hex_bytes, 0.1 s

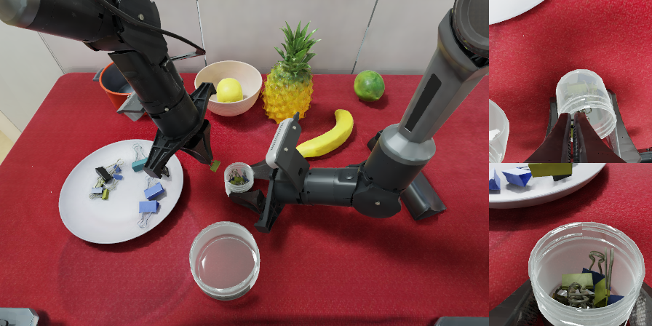R -9 433 268, -84 44 31, 35 1 94, 51. L -70 355 273, 28 96 -2, 40 -10 91, 1. Camera 458, -1 81 59, 100 1 0

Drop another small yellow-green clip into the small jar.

80080080080080080087C7D68198337FF7E3813FFF
